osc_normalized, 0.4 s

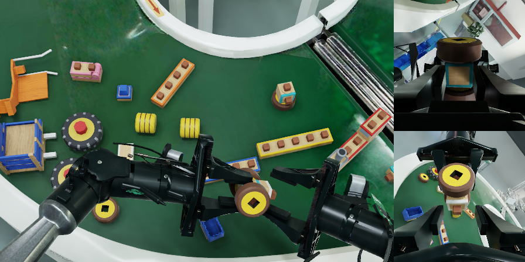R 301 -39 230, 31 91 -27, 73 -5 68, 52. L 287 -1 242, 17 -95 -25, 73 -5 68, 31. Camera 10 22 1019, 42 9 -90, 20 -98 0

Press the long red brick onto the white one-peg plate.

[-0.026, -0.130, 0.033, -0.004, -0.010, -0.009, -0.46, 0.005, 0.005, -0.013, 0.009, 0.010, -0.009, 1.00]
